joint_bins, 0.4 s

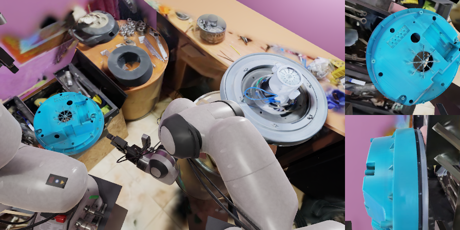R joints 42 81 11 -103 147 93 -102, 266 315 174, 23 97 -2, 0 -2 -100, 84. L joints 6 9 49 -128 -14 121 70, 296 649 488, -3 -22 -97, -11 -97 22, 83. Camera -2 1 1110, 46 7 -89, 30 -95 8

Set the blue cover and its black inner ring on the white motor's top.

132 138 134 148 135 138 127 241 128 128 128 128 128 128 128 237
